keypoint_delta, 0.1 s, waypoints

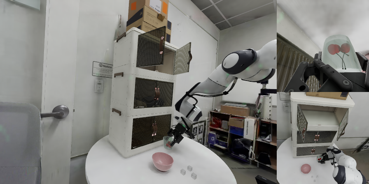R 248 379 810, -64 75 -14, 22 1 -98, 75. Camera 442, 0 2 100, 100 -7 0

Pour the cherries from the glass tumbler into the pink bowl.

R502495498509500459491498537
